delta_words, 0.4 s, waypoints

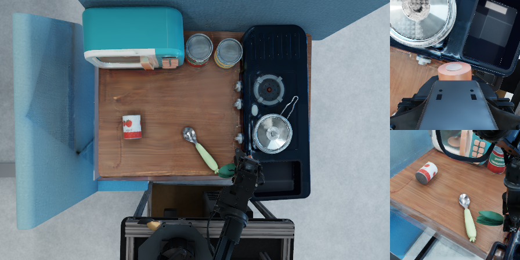R 160 640 -110, 23 97 0, 33 -7 -94, 34. Camera 743, 6 100 -4, 100 -6 0

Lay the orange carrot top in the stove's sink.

R right 91 down 20 near 39 cw 13 tipright 3 close 34
